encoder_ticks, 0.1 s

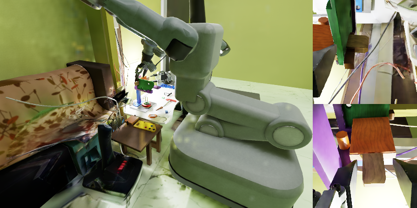R joints -95 21 18 112 -57 23 36, 349 -138 214, 54 84 1, -2 1 100, 38. L joints -62 -62 84 -136 3 17 67, 337 26 264, 42 -7 -90, 3 100 -7, 78. Camera -223 800 567, 44 -77 -46, -87 -49 -1
964,2286,2254,3327,1404,2311,2459,38,1344,1339,3000,505,2085,2247,2807,78

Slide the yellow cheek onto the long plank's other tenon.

964,2286,2254,3327,1404,2311,2459,39,1360,1362,3022,483,2083,2249,2802,90
